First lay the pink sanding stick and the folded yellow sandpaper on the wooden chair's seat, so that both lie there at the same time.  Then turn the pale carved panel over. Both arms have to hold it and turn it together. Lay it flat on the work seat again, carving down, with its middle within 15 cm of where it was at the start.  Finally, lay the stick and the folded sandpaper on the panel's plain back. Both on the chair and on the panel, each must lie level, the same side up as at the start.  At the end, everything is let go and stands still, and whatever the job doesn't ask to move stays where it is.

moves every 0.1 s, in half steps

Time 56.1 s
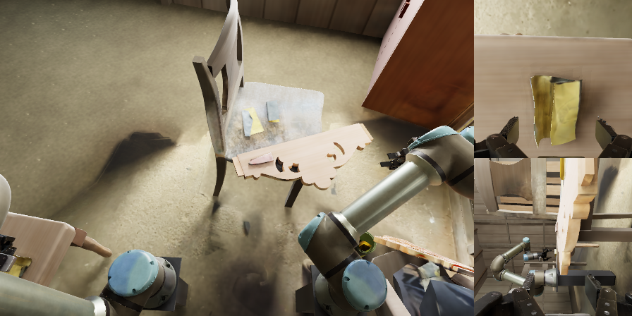C559 R651739393401500489500600500062 L316741294475597505480500402087

hold
L498518499
L494536500
L489550501
L487552500
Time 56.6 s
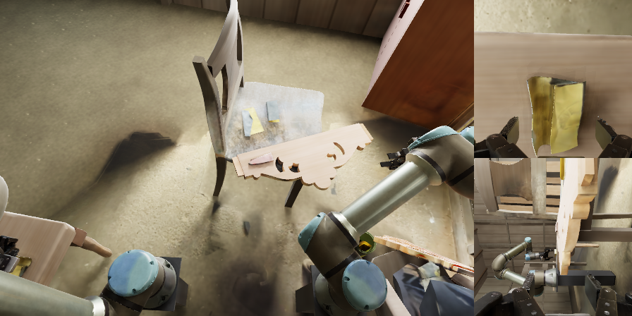C559 R651739393401500489500600500062 L315747294475597505480500402087

L489546501
L491540501
L493528502
L494522500
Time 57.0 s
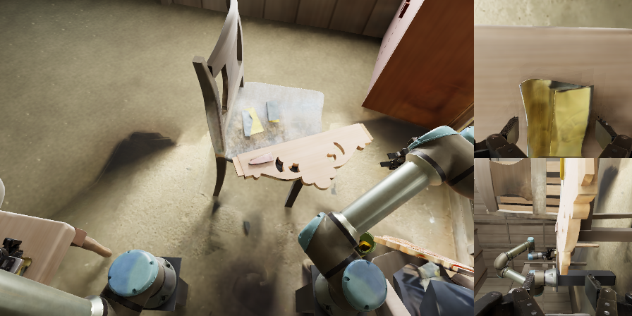C559 R651739393401500489500600500062 L313753295475597505480500402087

L496512499
L498506499
L500502500500498500464
L502500501500498500464
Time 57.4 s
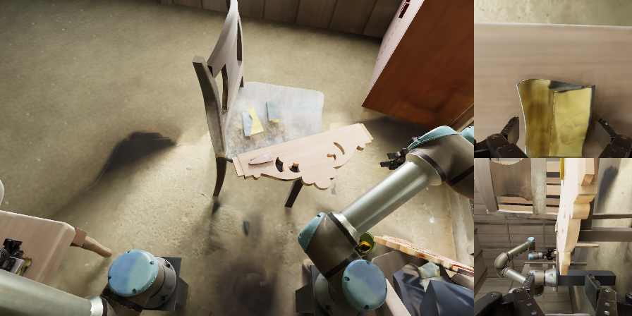C559 R651739393401500489500600500062 L313754295475597505481500402078

L500500500500498500466
L502500501500500500483
L500500500500500500487
L500500500500500500487
L500476500500500500487
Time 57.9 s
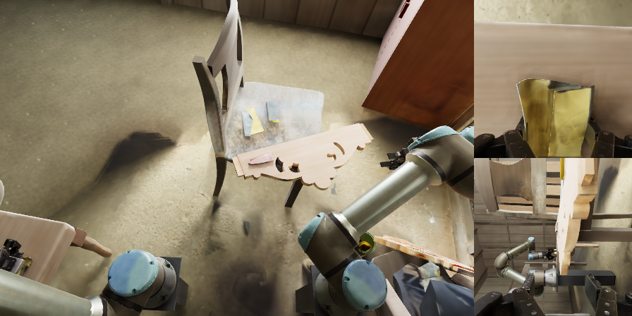C559 R651739393401500489500600500062 L313754295475597504481500402065

L500450500
L510412509500504500490
L519394519502508501490
L552400550502520501490
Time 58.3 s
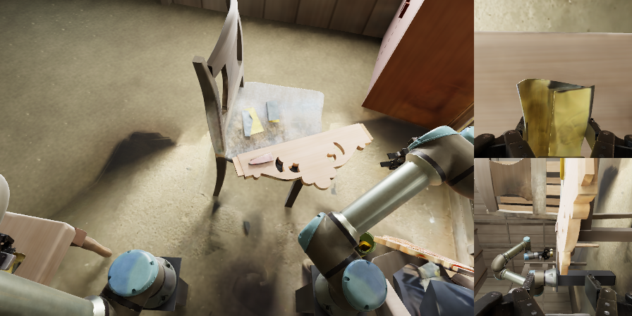C559 R651739393401500489500600500062 L315740297475597506478500403065

L575418569502528501490
L603452593500536500490
L610470597500538500490
L616486603500540500490
